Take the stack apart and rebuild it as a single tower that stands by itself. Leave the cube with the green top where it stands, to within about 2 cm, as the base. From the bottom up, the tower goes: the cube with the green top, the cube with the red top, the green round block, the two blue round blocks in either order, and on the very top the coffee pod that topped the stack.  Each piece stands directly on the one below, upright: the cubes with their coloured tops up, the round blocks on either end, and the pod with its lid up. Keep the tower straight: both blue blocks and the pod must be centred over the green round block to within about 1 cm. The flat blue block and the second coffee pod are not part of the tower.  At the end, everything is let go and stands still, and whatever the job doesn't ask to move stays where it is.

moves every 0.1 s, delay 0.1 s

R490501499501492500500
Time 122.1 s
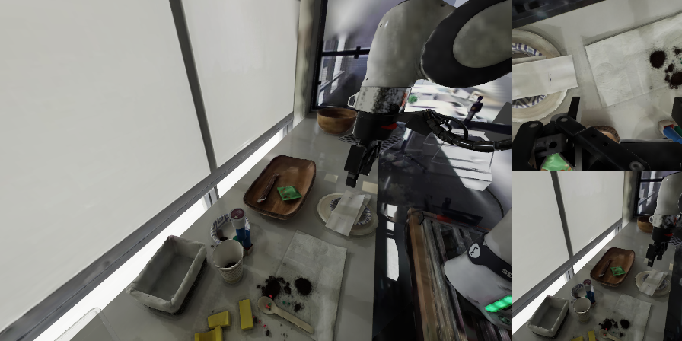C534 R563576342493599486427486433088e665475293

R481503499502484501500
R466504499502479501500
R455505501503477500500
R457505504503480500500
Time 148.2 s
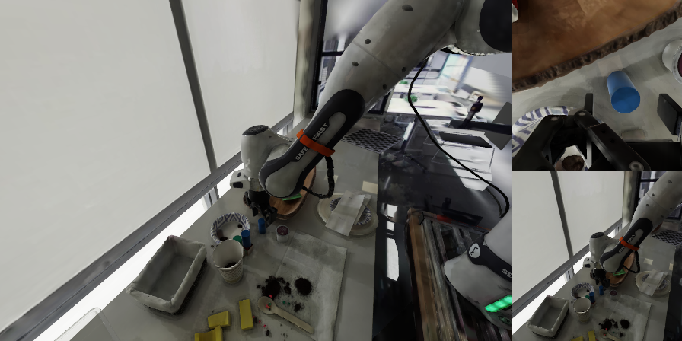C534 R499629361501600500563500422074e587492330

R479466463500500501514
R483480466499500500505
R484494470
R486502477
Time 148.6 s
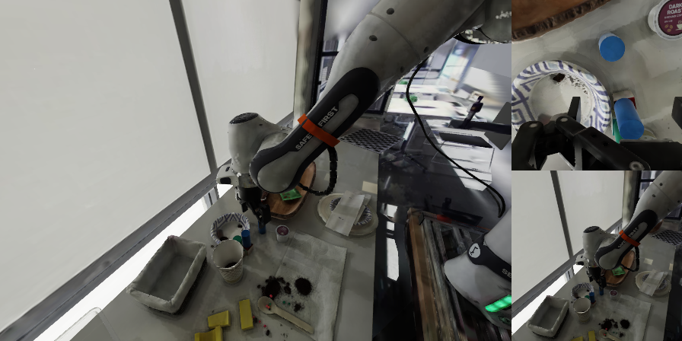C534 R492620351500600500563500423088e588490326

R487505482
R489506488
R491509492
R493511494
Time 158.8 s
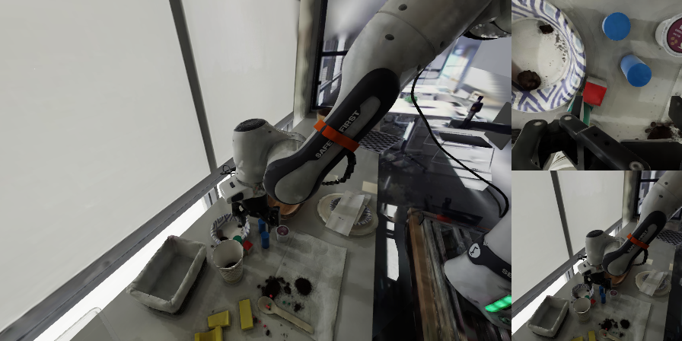C534 R493619344499600502595501469088e590488327

R465504487498502499500
R470516490498502499500
R475523493498502499500
R478524494498502498500
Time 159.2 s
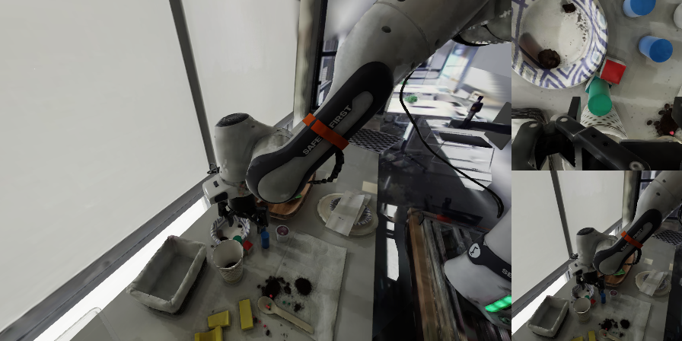C534 R487618341499600501595501470088e587490326

R479523494
R480520495
R483518496499501499500
R485518497
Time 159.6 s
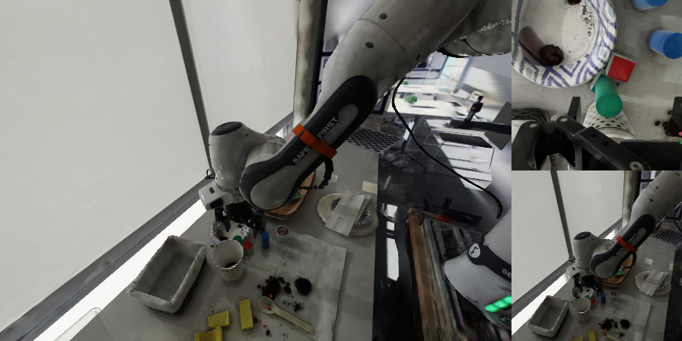C534 R484623340500600500595500470088e584494327

R487518497
R488518498
R488515498
R488513498
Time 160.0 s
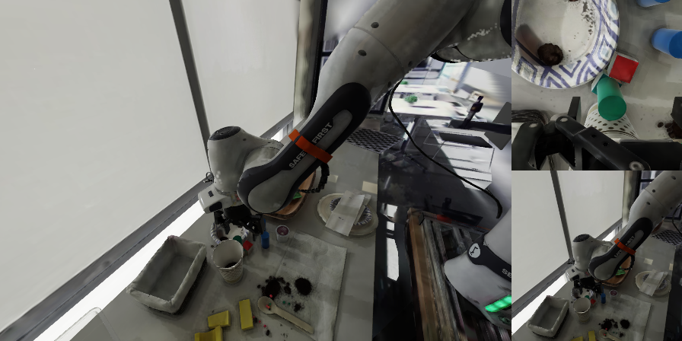C534 R484625339501600500595499470088e583495327

R488511499
R488510499
R488509499
R488509499
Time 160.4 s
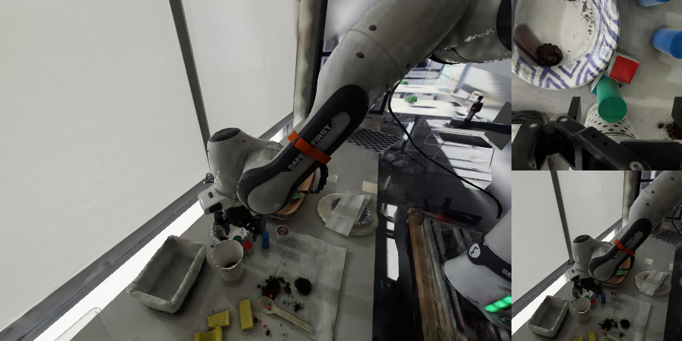C534 R483625339501600500596499470088e582496327

R489509499
R492508499
R495505500
R498501501
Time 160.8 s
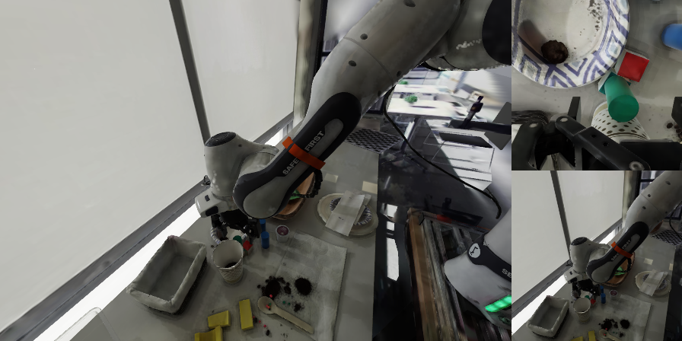C534 R481628339500600499595499470088e580498328

R500498501
R502497501
R503497500
R504497500
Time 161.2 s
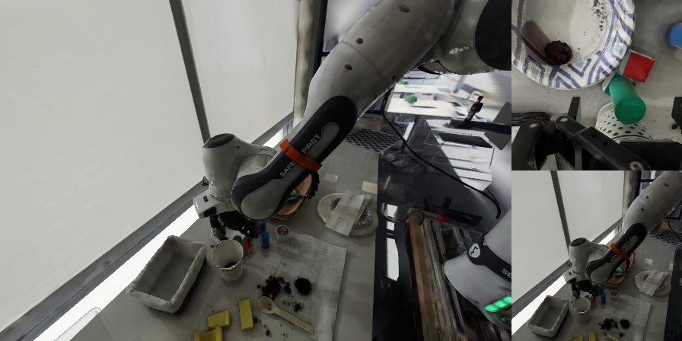C534 R480628339500600500595500469088e580499328

R504497499
R504497499
R504497499
R504497499
R504498500
R504498500
R504499499
R503499499
R503500500
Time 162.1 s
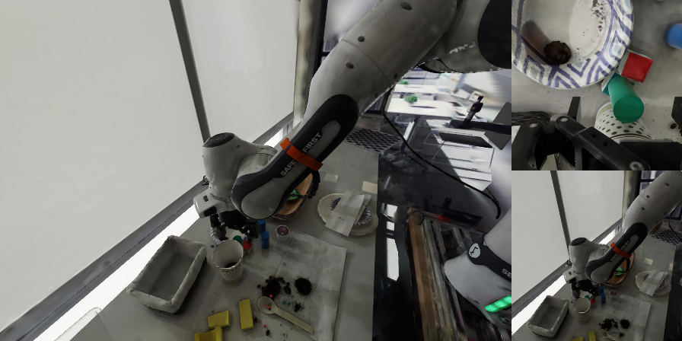C534 R480627339500600500595500469088e580498328

hold
hold
hold
hold
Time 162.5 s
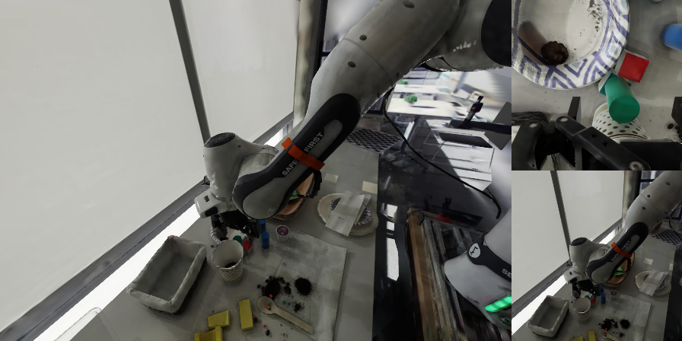C534 R481627339501600500595499469088e580498327

hold
R499500500500500500460
R498500500500500500460
R498500500500500500460
R498500500500500500460
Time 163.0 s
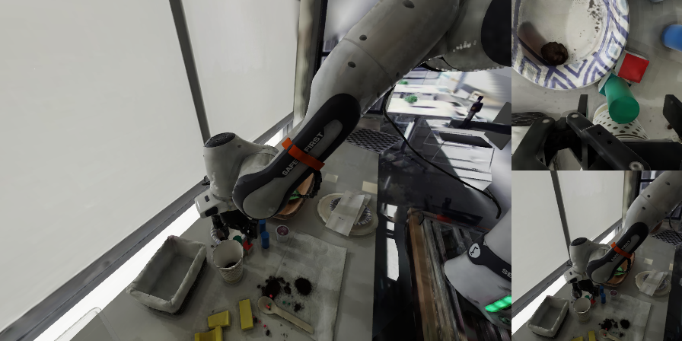C534 R481627339501600500595499469066e580498327

R498500500500500500460
R498500500500500500460
R498500500500500500460
R498500500500500500462
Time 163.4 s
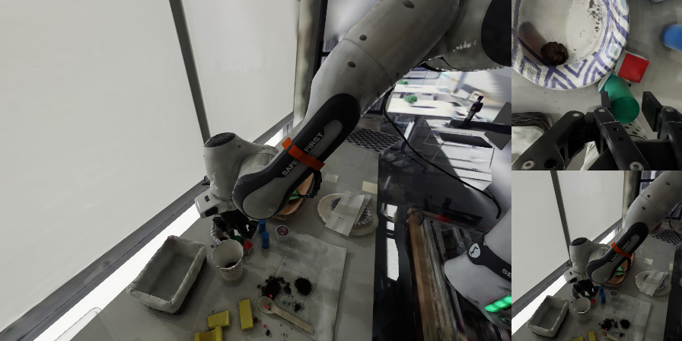C534 R481627339501600500595499469029e580498327

R498500500500500500471
R498500500500500500471
R499500500500500500471
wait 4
R503488502
R508475504
R522471501
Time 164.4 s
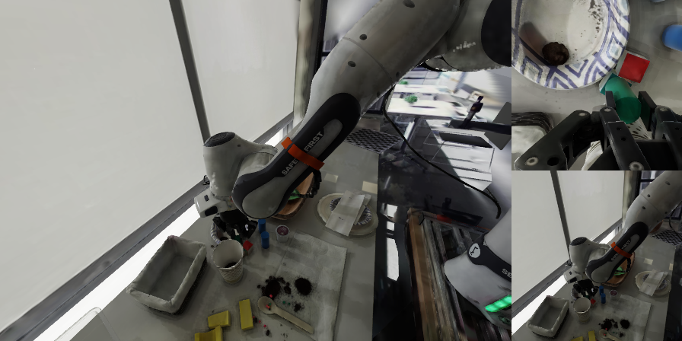C534 R481626339501600500595499469029e581497327

R535471497
R549475492
R545483490
R548489487
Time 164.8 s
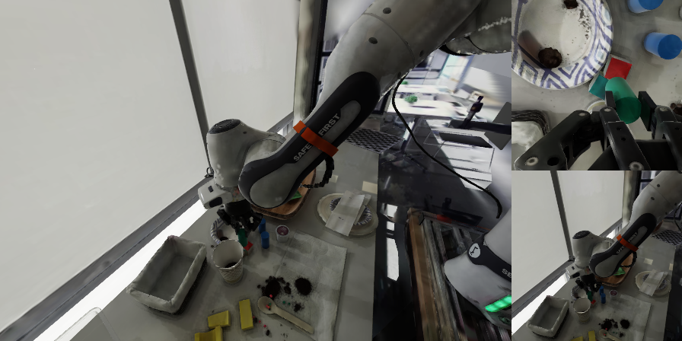C534 R488619340502600502595498469029e587491325

R549494485498500502490
R553497483497500503490
R545498485497500504490
R547498485498500504490
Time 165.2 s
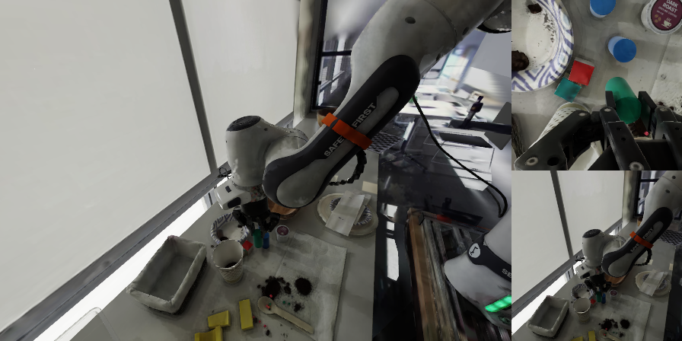C534 R502618336504600502595497469029e595484323

R548498485498500504490
R552499484498499504490
R542498486498499504490
R537508489498499504490
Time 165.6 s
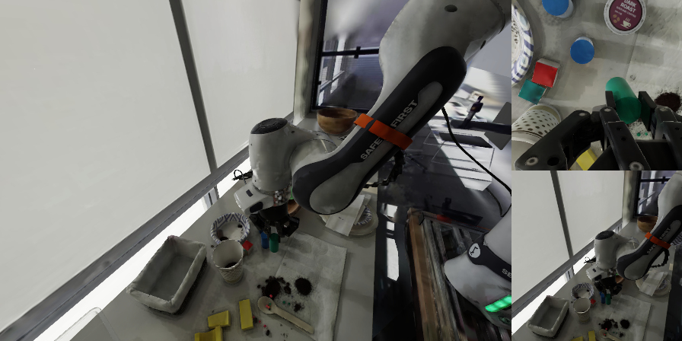C534 R513619333504600501595497469029e601480320

R531515491498499504490
R527522492498499504490
R519518494498500504490
R511517497499500504490
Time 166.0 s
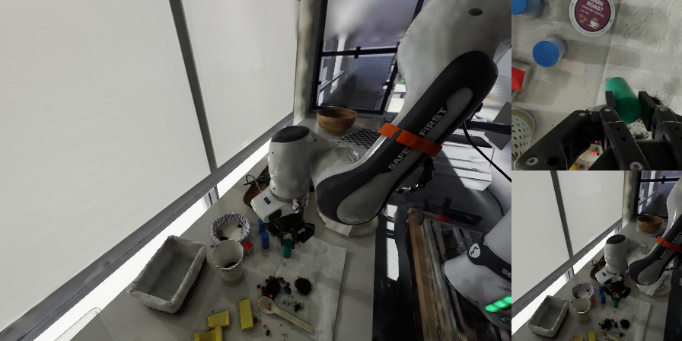C534 R521624330504600501595497469029e603478319

R504517499499500504490
R501518501499500504490
R500519502499500503490
R499519502
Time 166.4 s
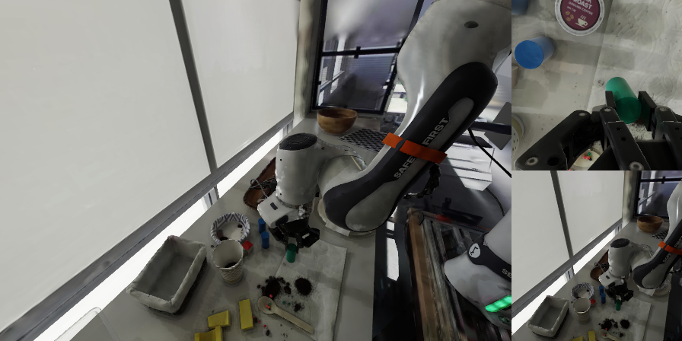C534 R523628330503600500595497469029e602479320

R499515502
R498513501500500503490
R497513501500500503490
R496513501500500503490
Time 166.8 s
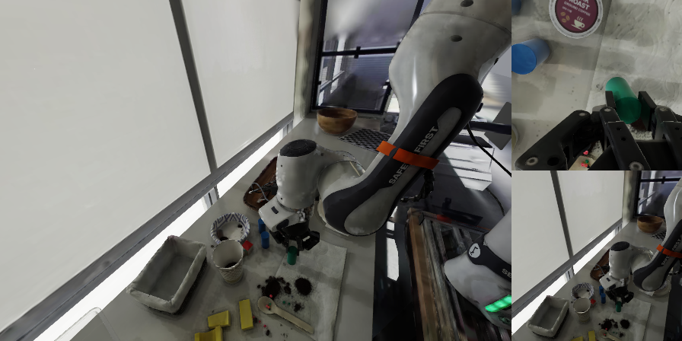C534 R523630330503600500595497470029e600480321

R496514501500500503490
R496512501500500503490
R496509500500500503490
R495506500500501503490
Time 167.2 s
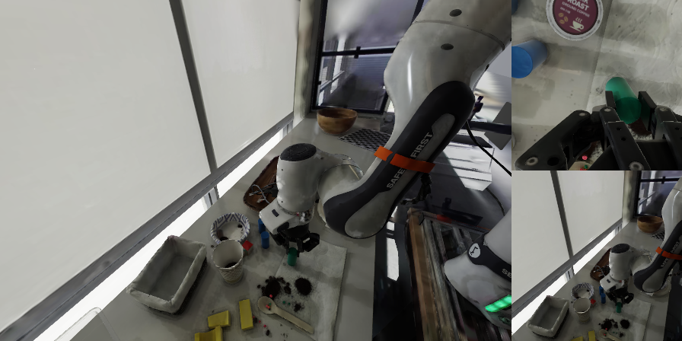C534 R523632330503600500595497470029e599481322

R495505500500501504490
R495504500500500504490
R495504501500500503490
R498504500
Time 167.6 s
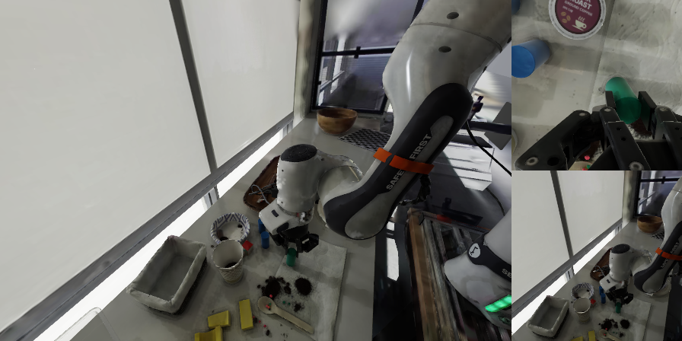C534 R522633330501600500595499470029e598482322

R500504500
R500502499
hold
hold
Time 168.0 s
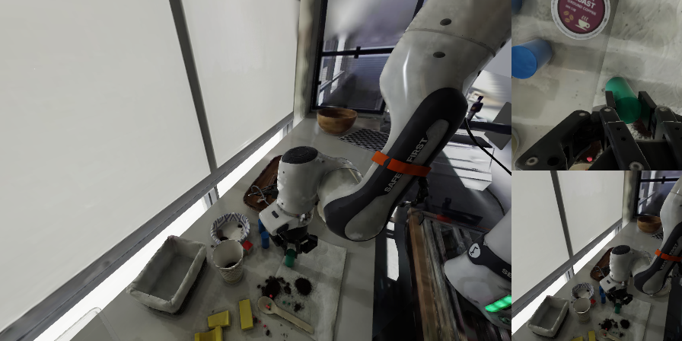C534 R522634330501600500595499470029e598482322

hold
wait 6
R501499501500500500516
R501499501500500500516
R501499501500500500516
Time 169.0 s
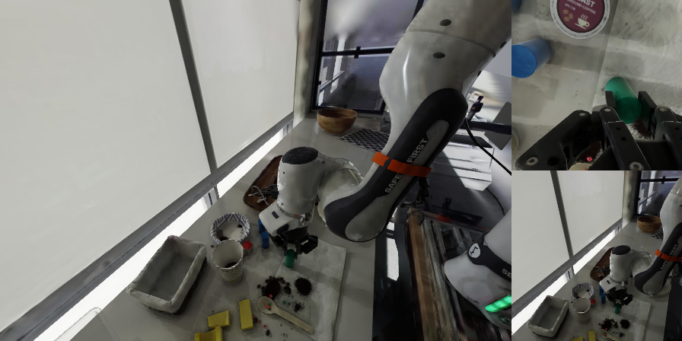C534 R522634330501600500595499470036e598482322

R501499501500500500509
hold
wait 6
R500487500
R499475500
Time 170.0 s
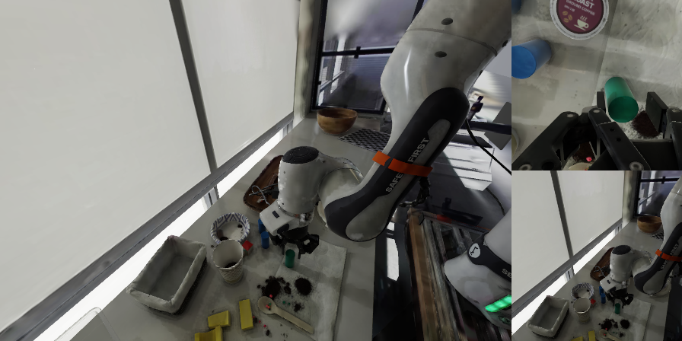C534 R522633330500600500595500469045e599481322

R487461504500503500500
R477452506499507499500
R466463509499508498490
R457478511498509498491
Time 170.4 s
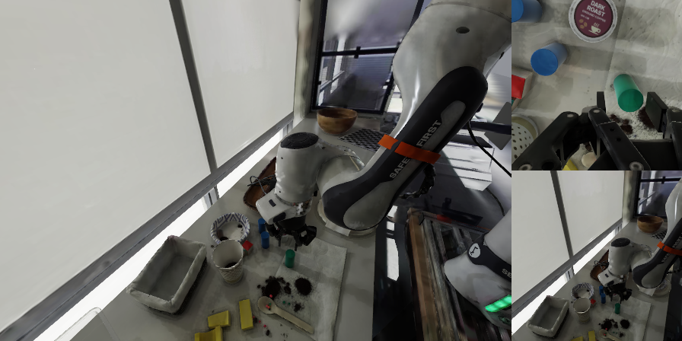C534 R517622334498600502594502466042e602479320

R452495510497509498494
R463507505497507497500
R461519506496508497483
R458526508496508496483
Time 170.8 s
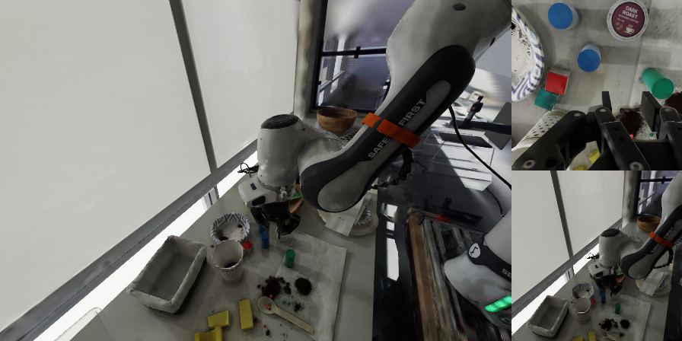C534 R507618337497600503591504459032e600481321

R455528509497509496486
R455531510498509497481
R458533508498509497485
R464532506499508496485
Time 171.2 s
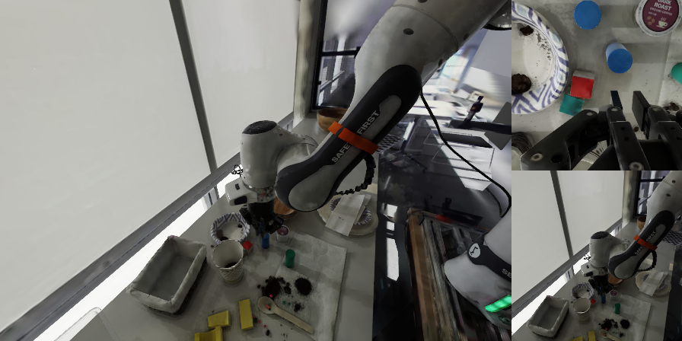C534 R497623341497600501587503451011e592487325

R473526504499506496492
R478525502499506496500
R483524501499506497500
R486523501500506497500
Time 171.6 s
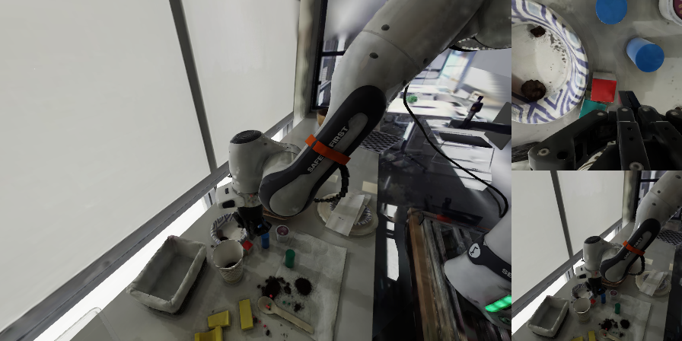C534 R491629342498600500584502445003e586492327

R488522500500505497496
R488520500500504497514
R489520499500503497500
R490520499500503498500
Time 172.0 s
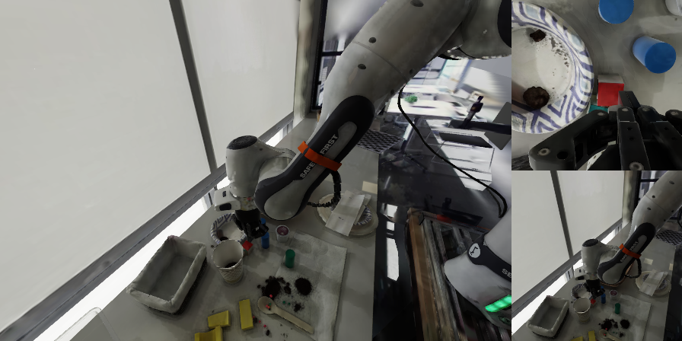C534 R490632343498600500581501442015e583495328

R492521499500503498492
R492519499500502498486
R492516499500501498490
R491513499
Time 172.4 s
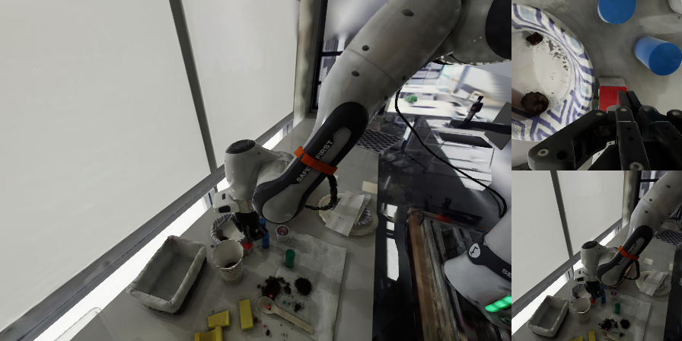C534 R490634343499600500580500441004e582496328

R492511498
R492511498
R493511498
R494510498
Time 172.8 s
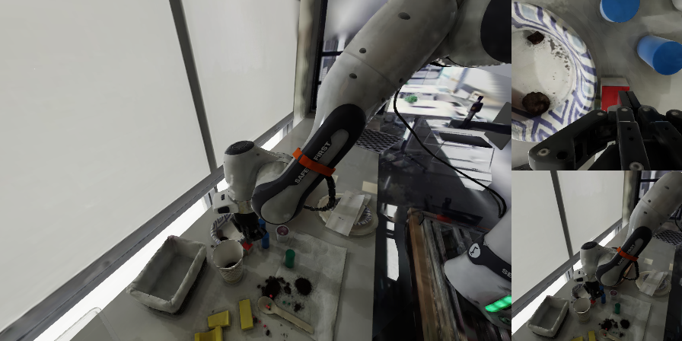C534 R489635343499600500580501441004e581497328

R496508499
R499504500
hold
R502498501
